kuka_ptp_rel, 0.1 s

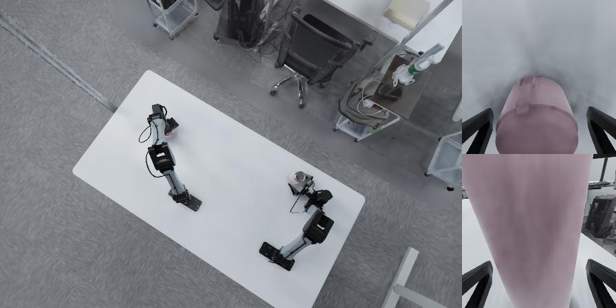R joints -6 135 59 57 -82 -16, 431 -186 44, 24 97 -5, 97 -24 -6, 98. L joints 47 125 97 -63 1 -28, 282 611 27, 0 -2 -100, 96 -26 1, 98. Camera 113 72 1493, 17 10 -98, 52 -85 1

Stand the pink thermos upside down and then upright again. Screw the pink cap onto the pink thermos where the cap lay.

R: PTP_REL {A1 0.00, A2 -0.05, A3 0.02, A4 -0.94, A5 0.00, A6 -0.43}
